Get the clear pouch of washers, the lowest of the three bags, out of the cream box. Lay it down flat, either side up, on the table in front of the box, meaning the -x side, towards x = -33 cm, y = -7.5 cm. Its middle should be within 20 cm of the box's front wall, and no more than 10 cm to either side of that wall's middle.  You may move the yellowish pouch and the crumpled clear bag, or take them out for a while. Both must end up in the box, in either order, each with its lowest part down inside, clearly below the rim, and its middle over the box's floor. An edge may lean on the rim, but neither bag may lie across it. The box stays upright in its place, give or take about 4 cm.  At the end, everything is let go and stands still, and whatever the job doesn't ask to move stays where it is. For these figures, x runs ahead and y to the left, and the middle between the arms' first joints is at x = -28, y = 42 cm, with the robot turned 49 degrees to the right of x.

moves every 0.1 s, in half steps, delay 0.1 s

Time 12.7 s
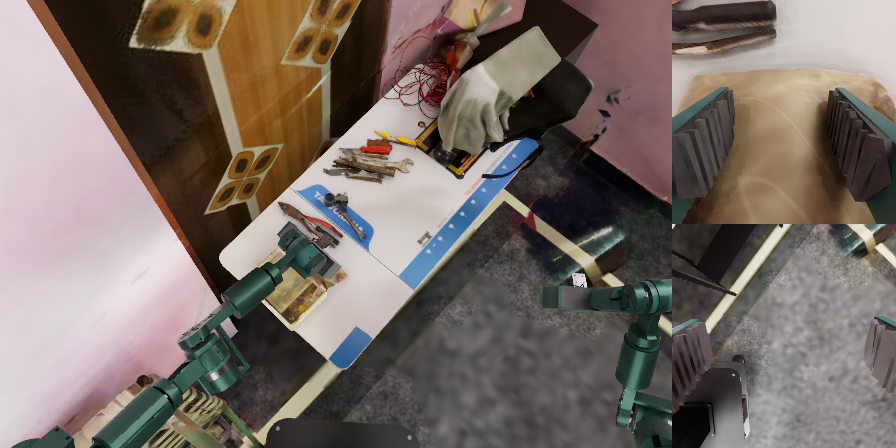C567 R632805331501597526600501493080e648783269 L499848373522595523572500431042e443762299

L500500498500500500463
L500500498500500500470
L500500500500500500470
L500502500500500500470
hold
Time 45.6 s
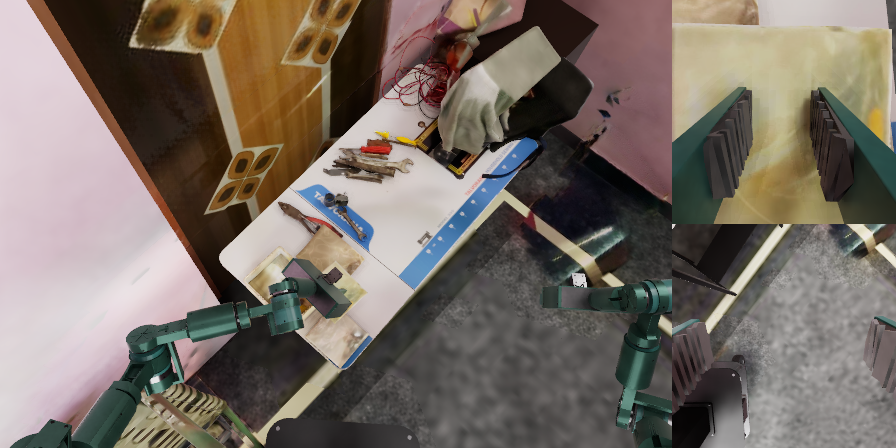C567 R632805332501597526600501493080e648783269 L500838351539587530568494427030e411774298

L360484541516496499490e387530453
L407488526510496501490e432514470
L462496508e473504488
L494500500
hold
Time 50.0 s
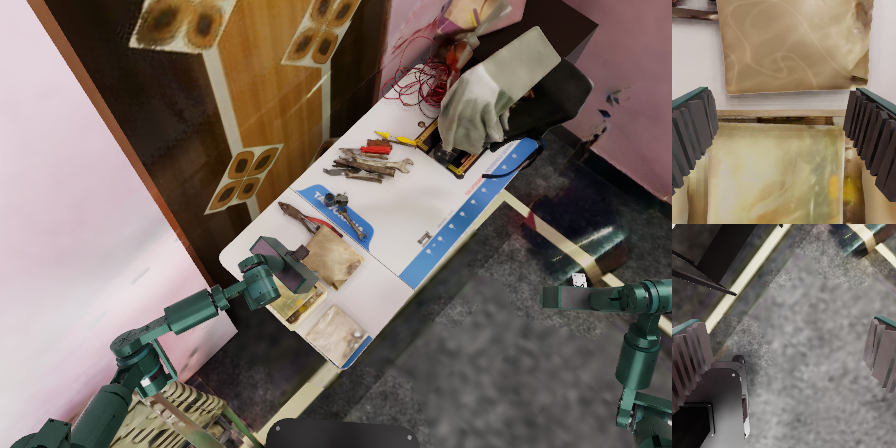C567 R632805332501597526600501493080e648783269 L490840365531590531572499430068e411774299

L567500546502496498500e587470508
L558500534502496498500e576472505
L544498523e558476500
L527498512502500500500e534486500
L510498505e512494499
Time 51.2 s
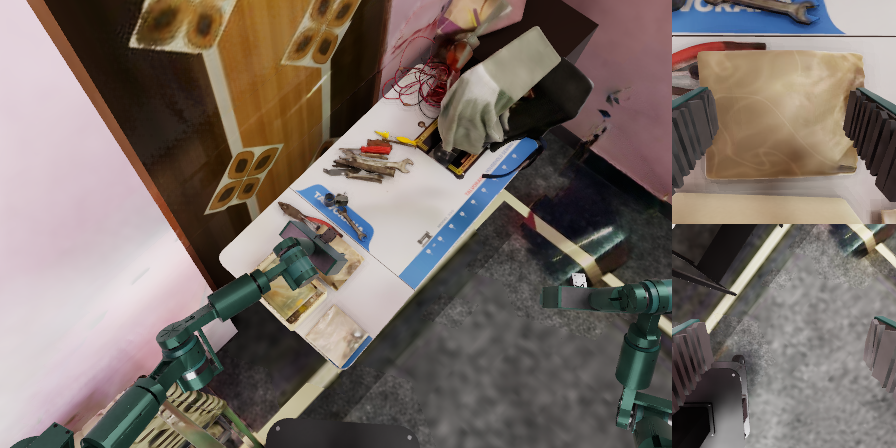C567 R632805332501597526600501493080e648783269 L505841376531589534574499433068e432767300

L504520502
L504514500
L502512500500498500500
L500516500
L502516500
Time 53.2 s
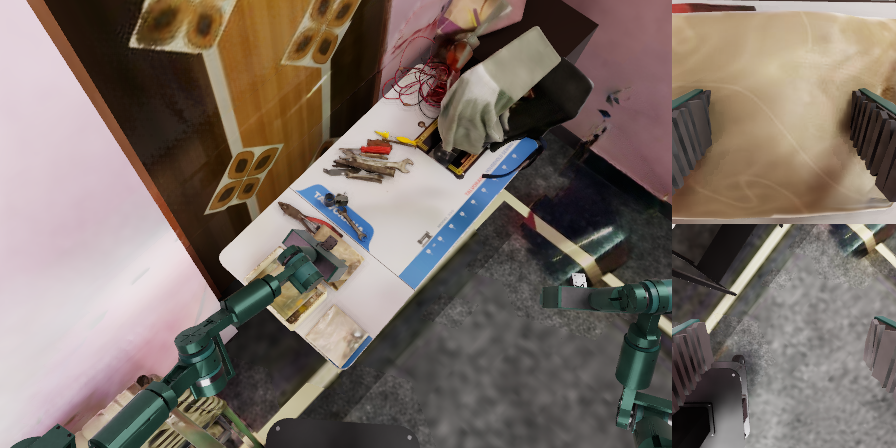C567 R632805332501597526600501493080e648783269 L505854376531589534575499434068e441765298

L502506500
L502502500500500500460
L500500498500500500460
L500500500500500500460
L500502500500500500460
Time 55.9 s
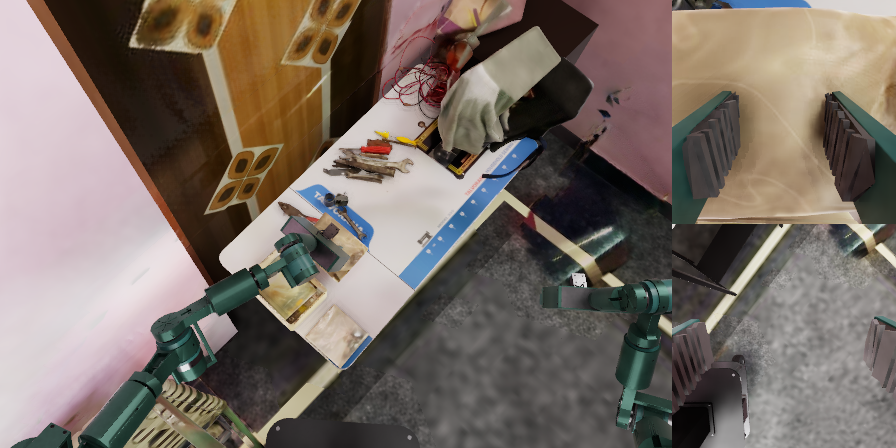C567 R632805332501597526600501493080e648783269 L505834376531589535574500433040e427766303

L460514467e447530489
L449512461498502500490e433536484
L441510456e425536481
L435506454e420534477
L433502452e420530473
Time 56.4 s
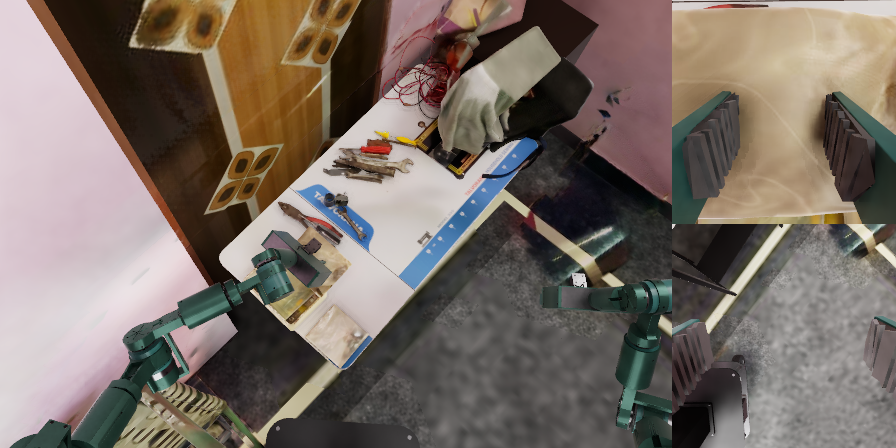C567 R632805332501597526600501493080e648783269 L494836366532589532573499432040e413773300

L435496456500502500490e426526473
L443494462e436518476
L456496471502500502490e451512481
L475496482e471508488
L490498493e488504495
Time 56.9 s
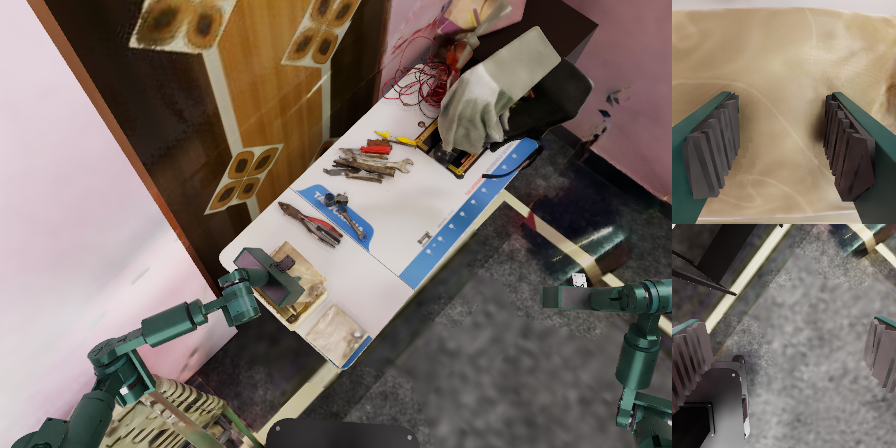C567 R632805332501597526600501493080e648783269 L479835355532589533572500431040e397778294

hold
hold
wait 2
L498510498
L494518496
L496514494
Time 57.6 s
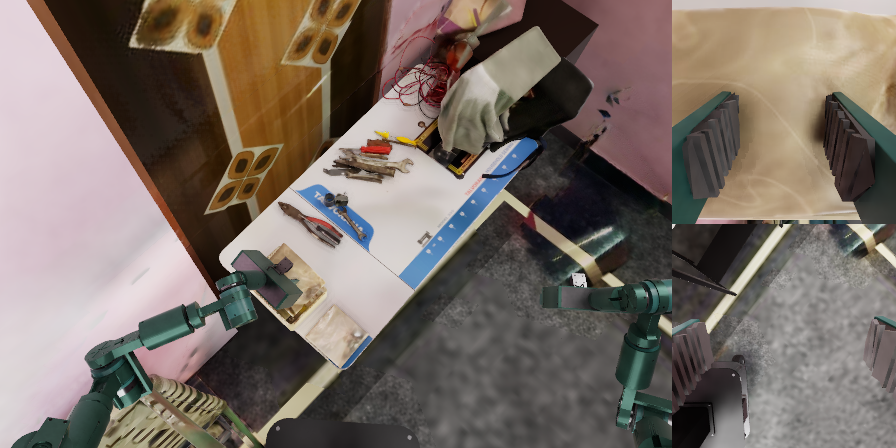C567 R632805332501597526600501493080e648783269 L479836355532589533572500431040e396779293

L496514494
L496516496
L496516496
L498510496
L498508496
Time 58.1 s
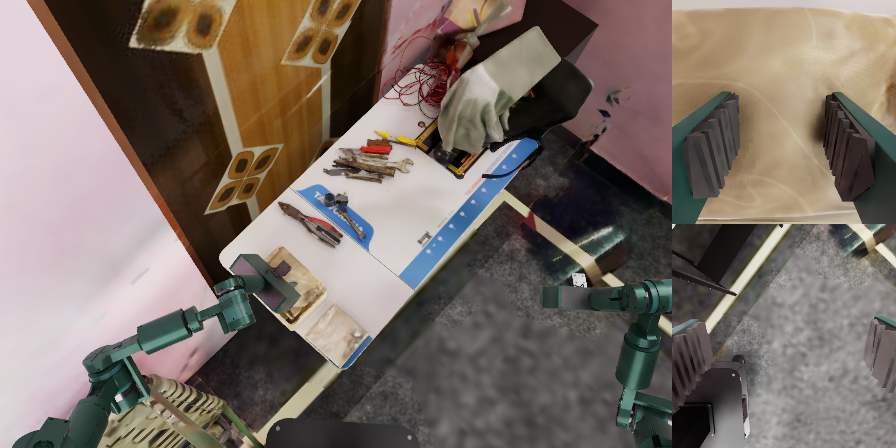C567 R632805332501597526600501493080e648783269 L478839354532589533573499431040e395780291

L496510496
L496512496
L498510498
L498508498
L500508498
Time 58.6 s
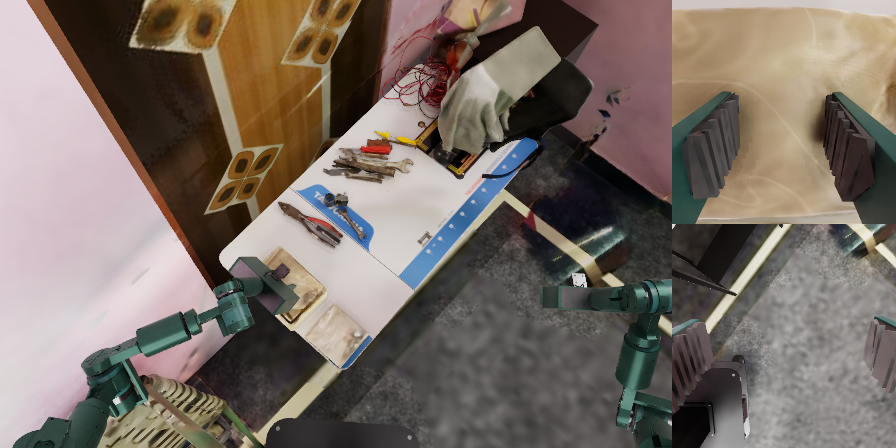C567 R632805332501597526600501493080e648783269 L477842353532589533573499431040e394781290

L500508500496500502490
L500508500494500504490
L500508500496500504490
L500508502496500504490
L502508500494500504490
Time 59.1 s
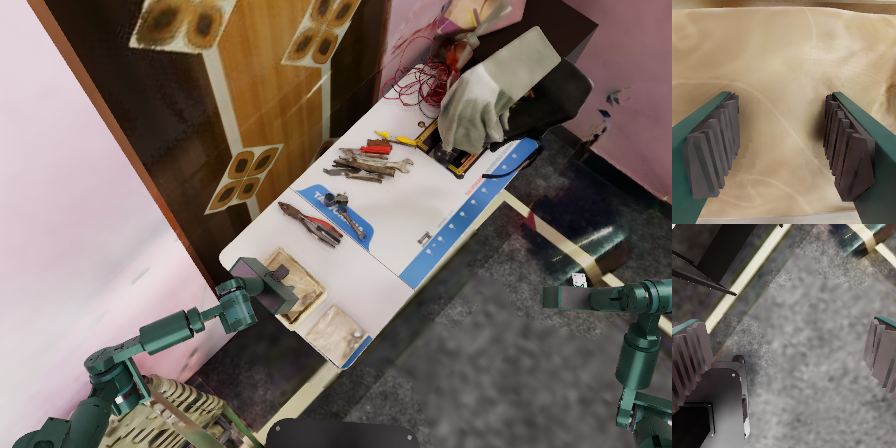C567 R632805332501597526600501493080e648783269 L476845353529591530573499432040e396780291

L502504500
L502504502496502504490
L502506502494502506490
L504506502494500506490
L502506502494500504490
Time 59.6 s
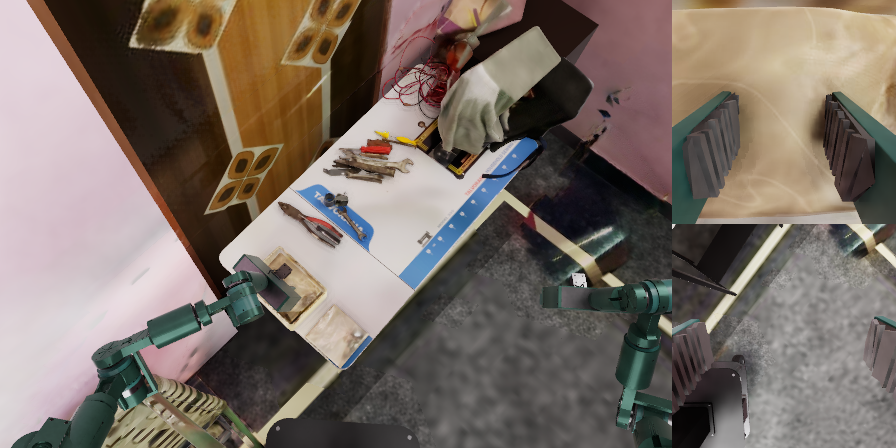C567 R632805332501597526600501493080e648783269 L476847353525593526573499431040e399779294

hold
hold
hold
hold
L500500500500500500515
L500500500500500500515
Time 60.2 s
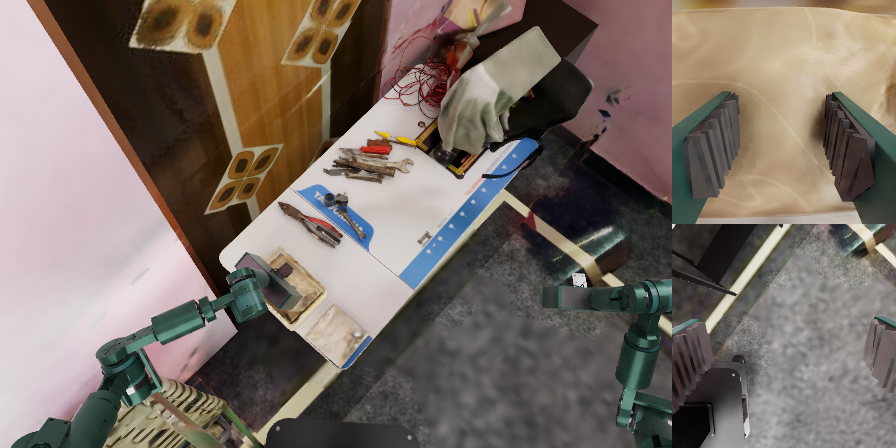C567 R632805332501597526600501493080e648783269 L476847353524594524573499431041e401778295

L500500500500500500512
hold
hold
hold
hold
L500478500500500500520
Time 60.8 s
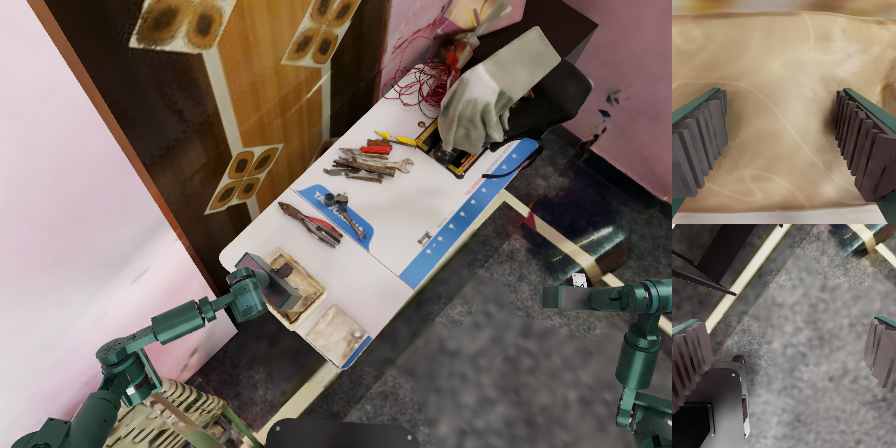C567 R632805332501597526600501493080e648783269 L476847353524594524573499431054e401778295

L500458500500500500520
L494432494500500500517
L485412485500500500507
L472416474
L460424463
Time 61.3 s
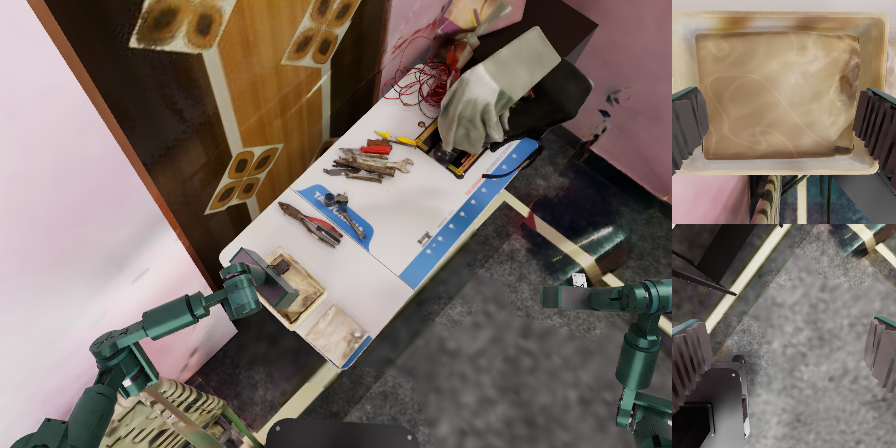C567 R632805332501597526600501493080e648783269 L474829349524594524572499430079e397775298

L464444468
L475462478
L489480487
L498496498
hold
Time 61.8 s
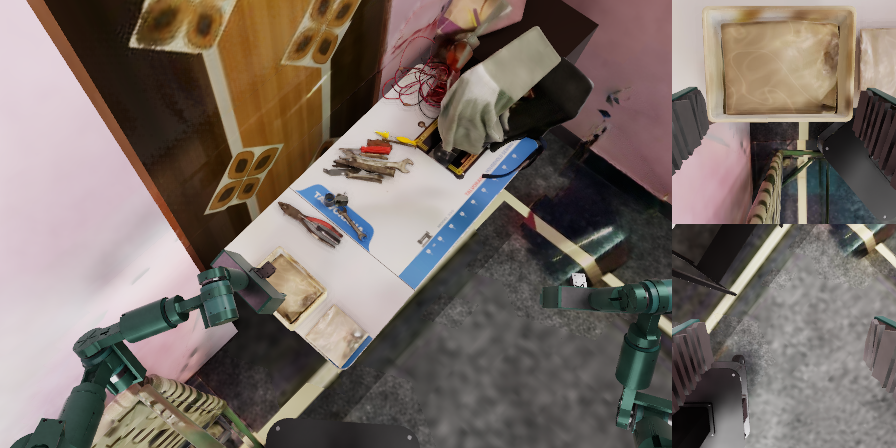C567 R632805332501597526600501493080e648783269 L468819344524594524572500430079e392774298

hold
hold
hold
hold
hold
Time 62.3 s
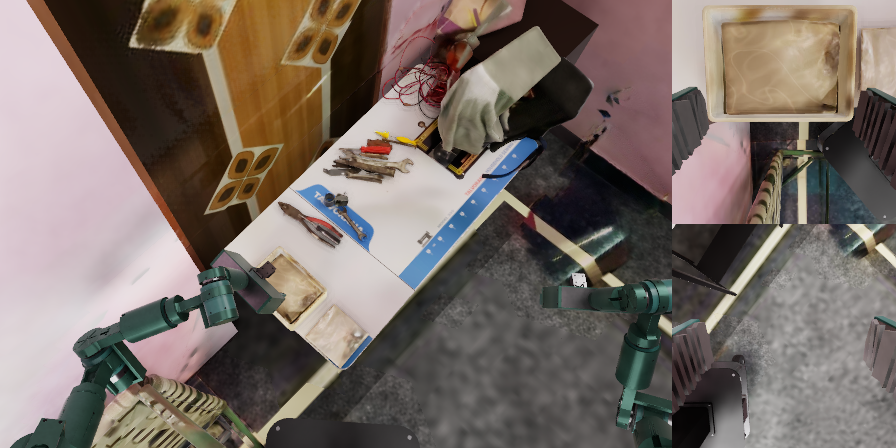C567 R632805332501597526600501493080e648783269 L468820344524594524572500430079e392774298

hold
hold
hold
hold
hold
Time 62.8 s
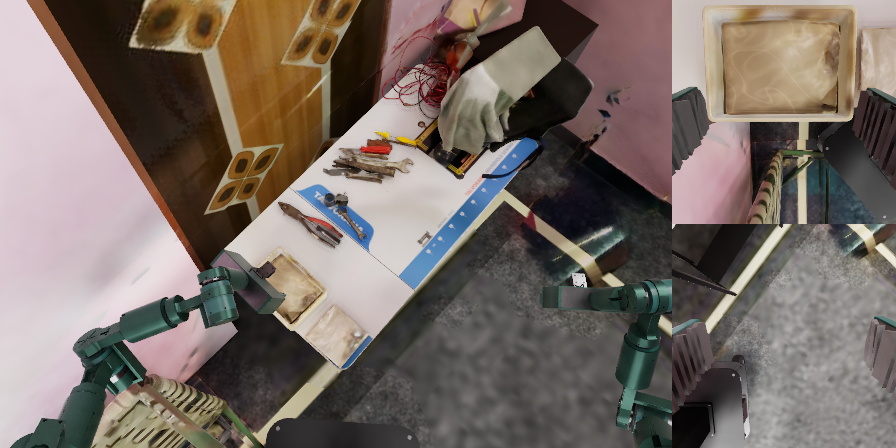C567 R632805332501597526600501493080e648783269 L468820344524594524572500430079e392774298

hold
hold
hold
hold
hold
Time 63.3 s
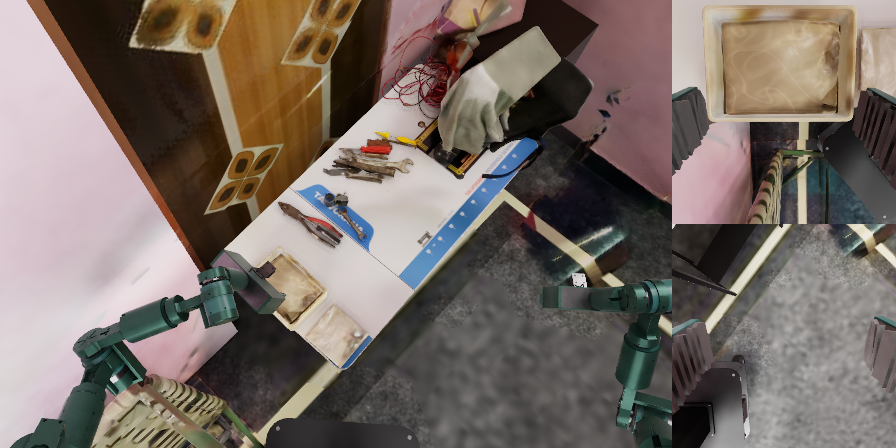C567 R632805332501597526600501493080e648783269 L468820344524594524572500430079e392774298

done
